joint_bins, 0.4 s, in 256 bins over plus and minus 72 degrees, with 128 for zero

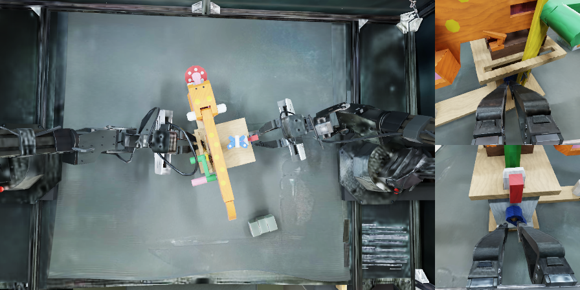R joints -38 0 64 -69 -48 31, 66 -136 74, -23 84 -50, 97 24 -4, 12. L joints 12 12 48 -160 37 171, 54 10 75, -3 -91 -40, -100 4 -2, 0. Camera 10 10 846, 5 -6 -100, 1 -100 6

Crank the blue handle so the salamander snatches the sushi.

128 128 128 128 128 128 50 128 128 128 127 128 128 0
